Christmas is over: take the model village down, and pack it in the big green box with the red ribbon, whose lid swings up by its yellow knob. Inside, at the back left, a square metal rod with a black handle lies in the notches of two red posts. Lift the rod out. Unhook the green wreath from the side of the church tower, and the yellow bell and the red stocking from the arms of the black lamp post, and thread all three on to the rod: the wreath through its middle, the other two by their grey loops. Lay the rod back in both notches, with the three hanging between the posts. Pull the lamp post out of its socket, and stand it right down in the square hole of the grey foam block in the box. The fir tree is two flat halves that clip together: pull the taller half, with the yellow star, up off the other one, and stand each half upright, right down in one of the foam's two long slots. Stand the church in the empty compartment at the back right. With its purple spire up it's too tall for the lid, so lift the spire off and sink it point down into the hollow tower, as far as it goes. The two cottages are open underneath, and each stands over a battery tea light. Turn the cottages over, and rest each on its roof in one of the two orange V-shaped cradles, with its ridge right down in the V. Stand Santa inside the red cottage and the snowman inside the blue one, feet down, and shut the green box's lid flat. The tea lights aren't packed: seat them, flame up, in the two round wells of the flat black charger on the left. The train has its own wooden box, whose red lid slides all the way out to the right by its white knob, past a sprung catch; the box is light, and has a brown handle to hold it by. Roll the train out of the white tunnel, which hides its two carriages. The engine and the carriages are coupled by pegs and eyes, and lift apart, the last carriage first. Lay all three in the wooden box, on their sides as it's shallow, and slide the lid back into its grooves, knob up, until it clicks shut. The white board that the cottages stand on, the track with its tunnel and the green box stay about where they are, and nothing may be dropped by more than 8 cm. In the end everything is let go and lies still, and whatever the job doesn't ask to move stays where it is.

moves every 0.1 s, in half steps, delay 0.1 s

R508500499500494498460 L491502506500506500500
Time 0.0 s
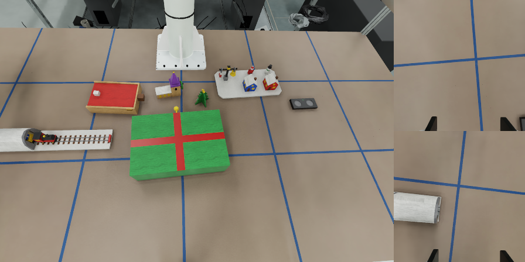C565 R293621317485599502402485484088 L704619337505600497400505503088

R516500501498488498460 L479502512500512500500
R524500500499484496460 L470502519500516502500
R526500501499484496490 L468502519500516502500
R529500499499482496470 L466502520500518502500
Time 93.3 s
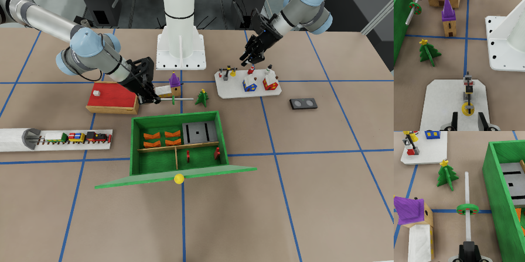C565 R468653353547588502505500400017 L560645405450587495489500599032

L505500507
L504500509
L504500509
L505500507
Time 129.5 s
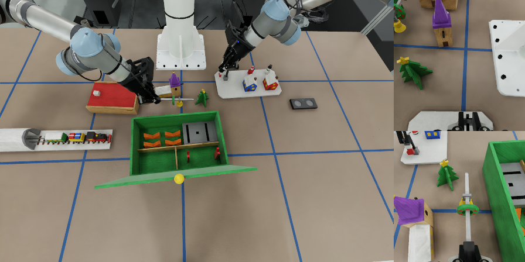C565 R468653353547588502505500400017 L537656404450587495489499599016

L476494496
L474496495
L467496494
L462498495
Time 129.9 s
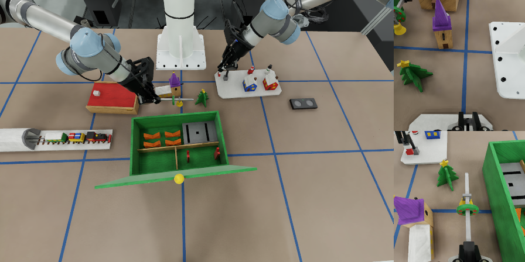C565 R468653353547588502505500400017 L535656404450587495489499599016

L468500496
L467492492
L466482488
L467450470
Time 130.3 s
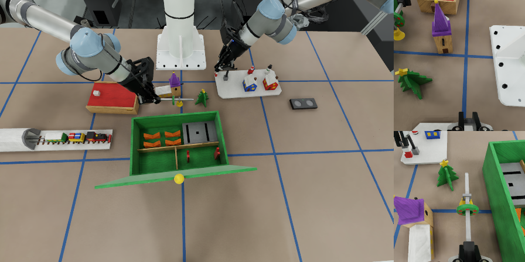C565 R468653353547588502505500400017 L531655403450587495489499599016

L468416453500502502490
L467386435
L467368423
L463370402499504504490
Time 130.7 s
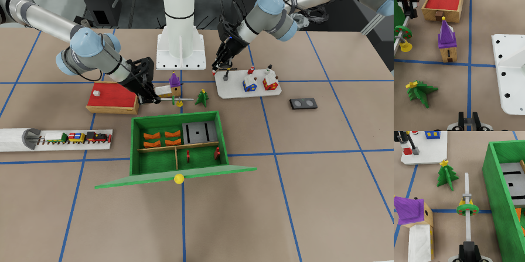C565 R468653353547588502505500400017 L527646397450586495490499599016

L460376385
L465408394
L470436409500504502490
L477460427
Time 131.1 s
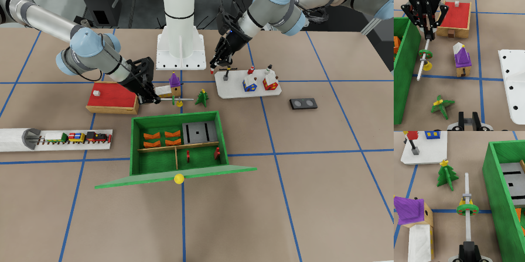C565 R468653353547588502505500400017 L522632385449586496491499600016

L481478439
L483486446
L483490448500502502490
L485490450
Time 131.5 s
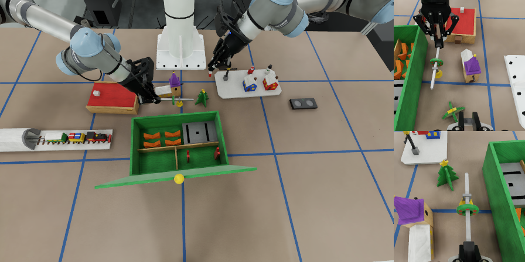C565 R468653353547588502505500400017 L520630378448586496492499600016

L488492457
L487494459
L486498457
L486500455500502502490
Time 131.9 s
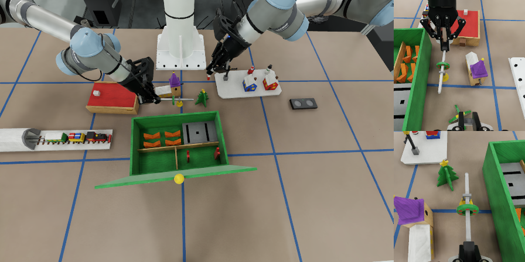C565 R468653353547588502505500400017 L518629373448585497493499600016

L484502452
L484500452
L485500450
L483500450
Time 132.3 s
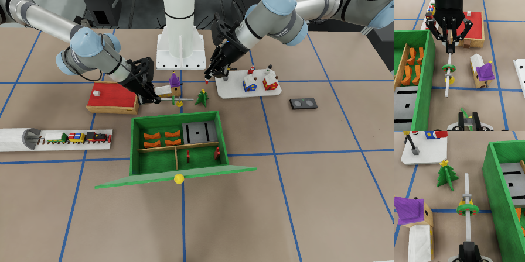C565 R468653353547588502505500400017 L516629368448585497493499600016

L485500459
L487508461500502502490
L488516463
L488522463
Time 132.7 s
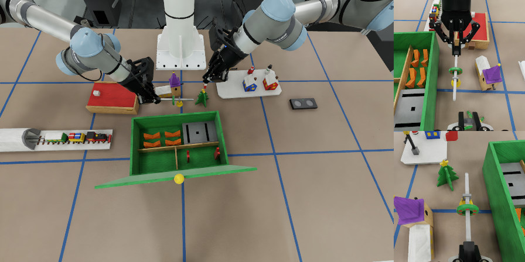C565 R468653353547588502505500400017 L514630363447585497494499600016

L488526463
L488530463
L488530463500502502490
L488530463
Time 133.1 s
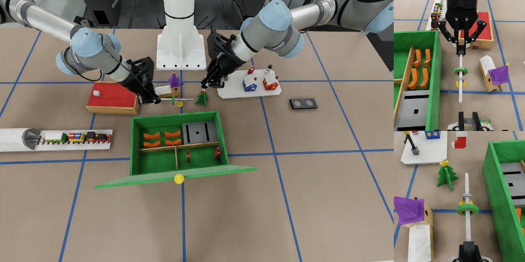C565 R468653353547588502505500400017 L513634359447585498494499600016

L491534472
L493538480
L496542487
L499544494
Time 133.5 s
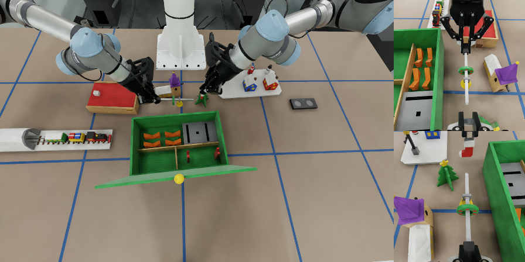C565 R468653353547588502505500400017 L512638356446584498495499600016

L498544498
L498540500
L500538502
L500534502
